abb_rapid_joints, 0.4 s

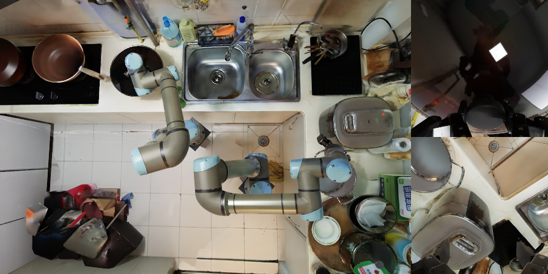R joints 45 -127 111 -96 -71 -41, 374 -321 417, 48 -1 -88, 0 100 -1, 88. L joints 145 -107 126 -132 -73 -35, 72 736 247, -4 47 -88, -100 -9 -1, 49. Camera 18 -5 1530, 1 12 -99, 65 -76 -9
T_ROB_R: MoveAbsJ [44.8,-127.2,110.7,-95.7,-70.7,-40.7], vmax, fine, tool0;
T_ROB_R: g_MoveTo 87.6;
T_ROB_L: MoveAbsJ [145.3,-107.5,126.3,-132.0,-73.2,-35.4], vmax, fine, tool0;
T_ROB_L: g_MoveTo 48.9;

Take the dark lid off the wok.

T_ROB_L: MoveAbsJ [144.3,-108.8,128.0,-132.2,-72.8,-36.4], vmax, fine, tool0;
T_ROB_L: g_MoveTo 7.9;
